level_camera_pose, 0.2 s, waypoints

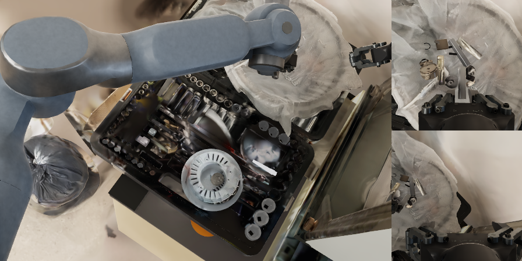R 456 639 417, 24 84 49, 92 -36 17, 103. L 309 816 457, 35 89 28, 93 -31 -20, 25. Camera 870, 14 93 34, 99 -15 0
R614660354524584549592464517103 L577704364535589528593469480025

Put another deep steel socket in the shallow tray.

L578705365536589527593469480025
